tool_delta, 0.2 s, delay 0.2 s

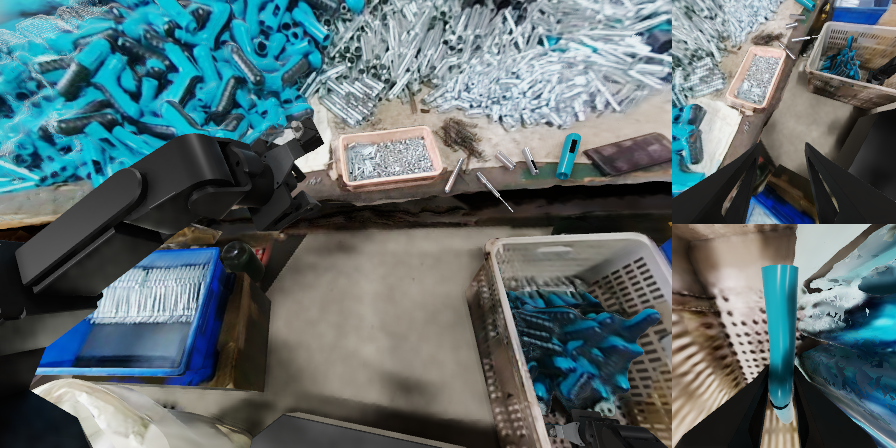R 532 1032 -57, 5 100 2, 9 -2 100, 26. L -76 377 272, 50 78 39, 42 17 -89, 51. Camera 1149, -7 86 50, 100 8 0

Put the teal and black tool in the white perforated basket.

R497486549502498500474 L500500500500500500501
